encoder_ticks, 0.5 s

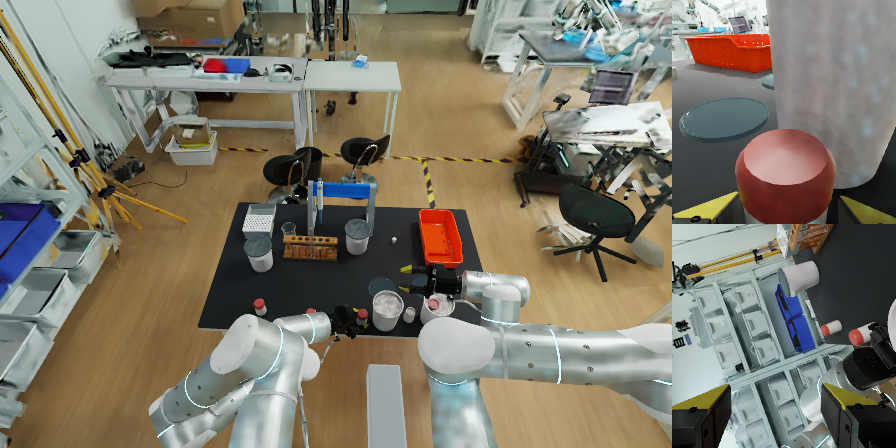R joints -108 98 -46 137 11 37 60, 550 -155 279, 15 99 -8, -36 -2 -93, 60. L joints 44 104 51 111 109 73 -31, 522 -28 24, 42 -76 -50, -87 -49 0, 56. Camera -98 51 1269, 67 2 -75, 4 -100 0
814,3167,1529,3601,2174,2469,2733,60,2544,3233,2627,3310,3293,2883,1698,56

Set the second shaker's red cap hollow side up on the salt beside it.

817,3099,1514,3605,2280,2444,2960,60,2556,3233,2623,3325,3294,2878,1687,25
